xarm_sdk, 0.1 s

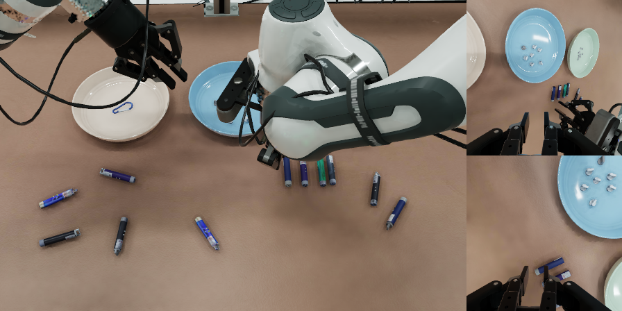R 504 -95 76, 2 0 -100, 89 -46 2, 25. L 598 84 187, -16 -60 -78, 9 -80 60, 25. Camera -8 -2 854, 55 -1 -83, -1 -100 1
right.set_servo_cartesian([504.0, -95.0, 75.8, 178.9, -0.3, 62.8])
right.set_gripper_position(242)
left.set_servo_cartesian([597.9, 83.8, 186.8, 142.5, 10.3, -1.3])
left.set_gripper_position(237)

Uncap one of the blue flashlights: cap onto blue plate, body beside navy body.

right.set_servo_cartesian([494.3, -90.3, 87.0, 179.8, -0.1, 77.8])
right.set_gripper_position(247)
left.set_servo_cartesian([567.0, 106.3, 197.6, 141.7, 3.7, -13.9])
left.set_gripper_position(241)
